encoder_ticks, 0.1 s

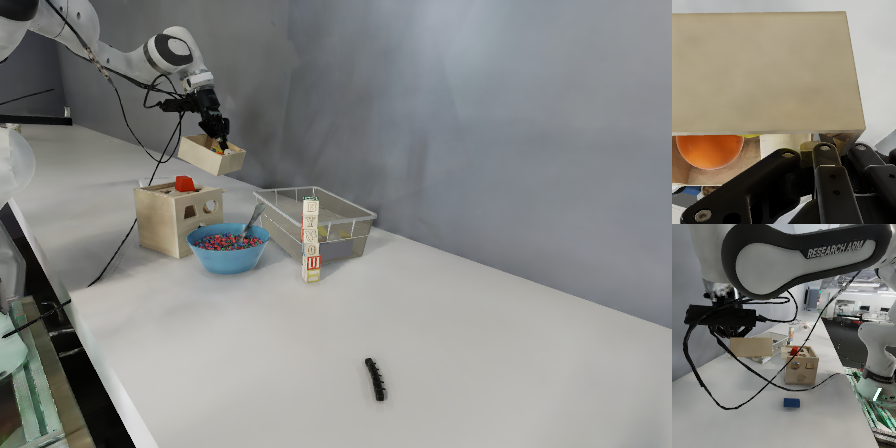R joints 79 40 -62 -82 9 107 85, 620 300 212, 21 -38 -90, 87 48 0, 5. Camera 55 -740 356, 68 66 -32, 71 -71 6
2943,2505,1345,1115,2151,3261,3010,5

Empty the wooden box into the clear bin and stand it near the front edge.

2931,2524,1356,1139,2148,3253,3016,0
